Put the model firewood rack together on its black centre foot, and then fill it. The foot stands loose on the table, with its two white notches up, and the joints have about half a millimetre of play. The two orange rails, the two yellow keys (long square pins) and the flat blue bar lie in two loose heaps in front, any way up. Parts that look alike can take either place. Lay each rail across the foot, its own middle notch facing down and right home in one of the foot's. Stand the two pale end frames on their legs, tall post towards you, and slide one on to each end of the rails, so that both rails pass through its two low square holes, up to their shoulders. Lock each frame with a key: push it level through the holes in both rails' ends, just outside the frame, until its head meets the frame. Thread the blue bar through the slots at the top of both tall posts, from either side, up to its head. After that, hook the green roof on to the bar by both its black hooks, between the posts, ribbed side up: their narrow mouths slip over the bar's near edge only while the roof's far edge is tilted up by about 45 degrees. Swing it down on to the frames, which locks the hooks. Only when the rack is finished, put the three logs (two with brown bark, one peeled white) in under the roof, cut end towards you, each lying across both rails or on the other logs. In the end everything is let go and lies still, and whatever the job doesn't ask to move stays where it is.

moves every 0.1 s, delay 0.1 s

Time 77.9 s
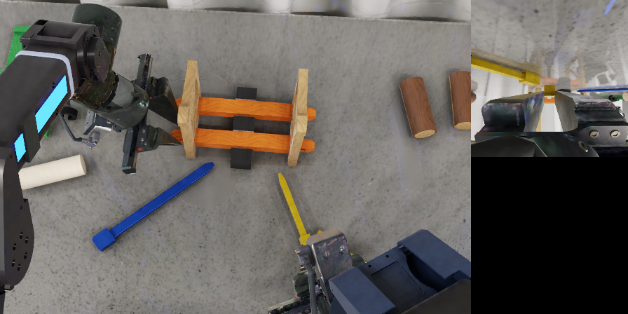C569 R527699296476557578404500471014 L485701333555583497492502400030

R508498507502505501490
R509498507502505500490
R509497507502505500490
R508497507501505500490
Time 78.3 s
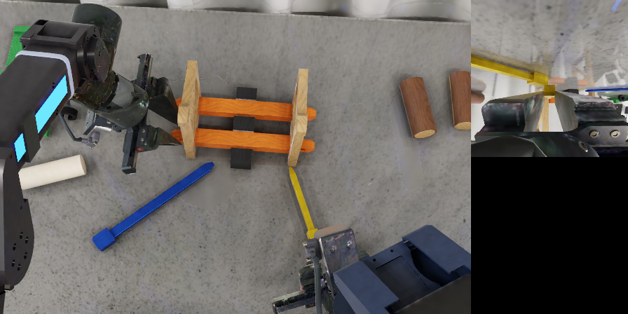C569 R530699298480557580403500476014 L485701333555583497492502400030

R505498504501504500490
R503497502
R502496502
R502496502
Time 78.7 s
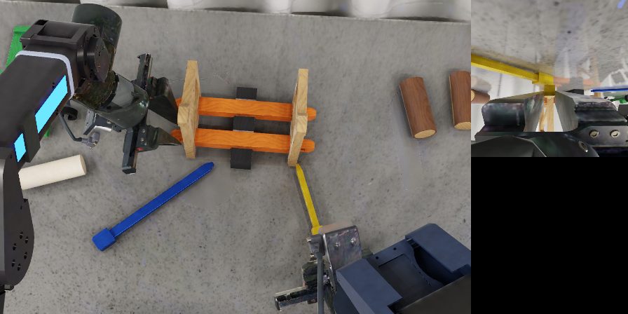C569 R531700298483557580402500479014 L485701333555583497492502400030

R501496502
R501496502
R500497502
R500498501
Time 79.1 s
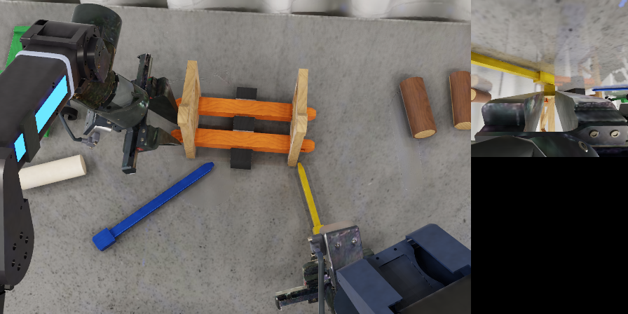C569 R531699299483557581402500480014 L485701333555583497492502400030

hold
hold
hold
L501500500500500500471
L500500500500500500471
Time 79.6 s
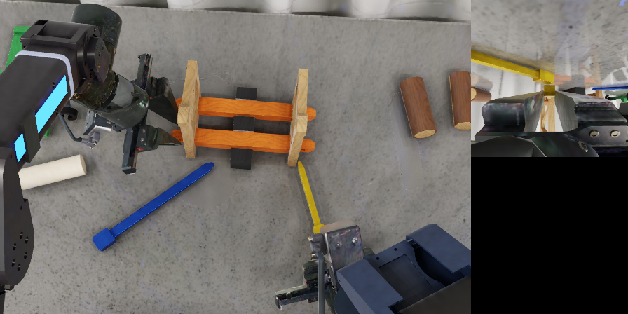C569 R531699299483556581402500480014 L485701333555583497492502400023

L500500500500500500484
L500500500500500500488
L500500500500500500488
L500500500500500500488
R496500501500504500490
R492500502500509501490
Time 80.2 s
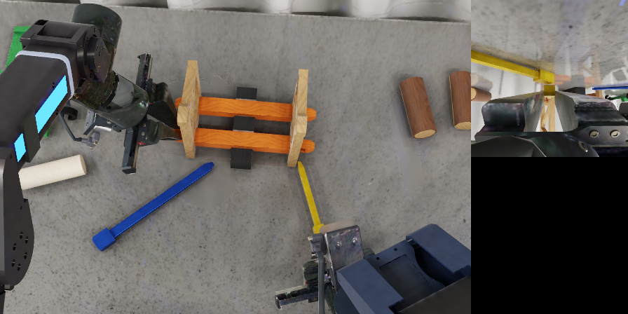C569 R531698299484556581402500481014 L485701333555583497492502400014

R489501501499513500490
R489502500498516500490
R490503500498516500490
R491504500498515500490
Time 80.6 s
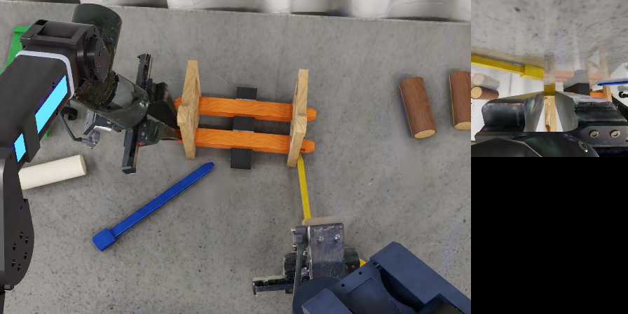C569 R527697300497555583400499497014 L485701333555583497492502400014

R493504502498510500490
R496503503499507500490
R498502506499504500490
R499502508
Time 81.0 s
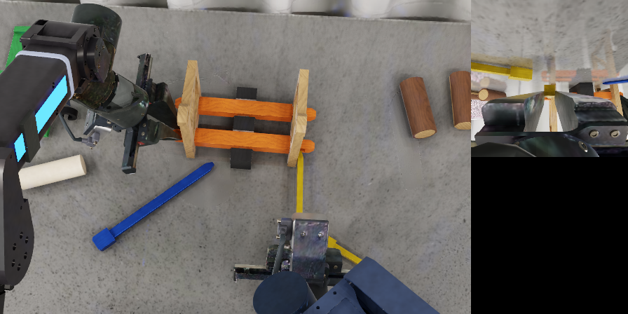C569 R524698301507556583400499509014 L485701333555583497492502400014

R500502510
R500502512
R500501515
R500501517500500499490
